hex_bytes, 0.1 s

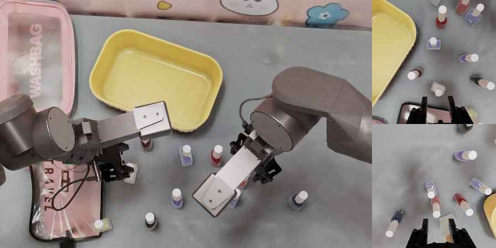R 108 846 185, -8 99 -7, -70 0 72, 35. L -107 850 201, 34 94 8, 25 0 -97, 34. Camera 966, 0 95 30, 100 0 0

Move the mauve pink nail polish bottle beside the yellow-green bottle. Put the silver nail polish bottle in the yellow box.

7F47F98797F88018028467E680786180080080084C
